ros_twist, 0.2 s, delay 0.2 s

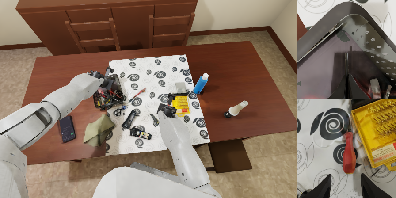R 509 70 69, 51 3 -86, -3 -100 -5, 41. L 579 494 41, 38 -3 -93, -10 -99 -1, 4. Base. Head 17 63. Camera 139 76 920, 43 13 -89, 30 -95 0

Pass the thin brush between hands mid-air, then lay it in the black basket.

right_twist: {linear: {x: 0.004, y: -0.004, z: 0.002}, angular: {x: 0.00, y: 0.00, z: 0.00}}
right_gripper: {position: 0.042}
left_twist: {linear: {x: 0.003, y: 0.000, z: 0.002}, angular: {x: 0.00, y: -0.01, z: 0.00}}
left_gripper: {position: 0.018}
cmd_vel: {linear: {x: 0.000, y: 0.000}, angular: {z: 0.00}}
head: {pan: 0.00, tilt: 0.00}
